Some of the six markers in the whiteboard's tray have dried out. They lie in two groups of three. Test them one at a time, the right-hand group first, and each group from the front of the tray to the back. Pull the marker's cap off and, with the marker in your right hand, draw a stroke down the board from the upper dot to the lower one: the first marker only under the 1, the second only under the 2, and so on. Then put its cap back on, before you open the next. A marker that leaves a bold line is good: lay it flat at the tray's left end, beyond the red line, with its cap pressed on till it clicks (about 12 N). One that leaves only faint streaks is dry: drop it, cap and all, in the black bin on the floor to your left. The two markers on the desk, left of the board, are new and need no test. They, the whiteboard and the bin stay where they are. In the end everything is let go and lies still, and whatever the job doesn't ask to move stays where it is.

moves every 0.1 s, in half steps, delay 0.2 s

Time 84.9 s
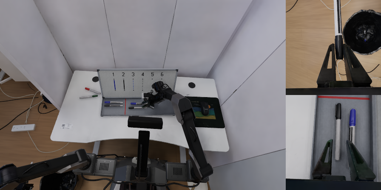C559 R505750379429571498497500600025 L333767258461580546589545499015

L503508492
L503504497
L503504497
L503504497
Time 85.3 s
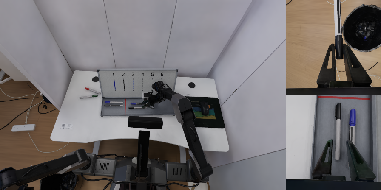C559 R505750379429571498497500600025 L333769255459580543589545502015

L502504499
L502502499
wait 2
R501524497 L500500500500500500524
R503548497500504500500 L500500500500500500524
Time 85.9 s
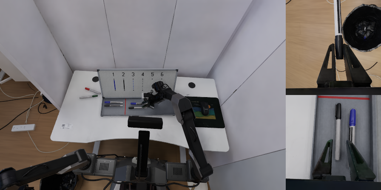C559 R505750379429571498497500600025 L333769254459580543590545502015

R506554493 L500500500500500500518
R506548493
R502528499 L500488522503506501500
R503516501 L499474541505512502500
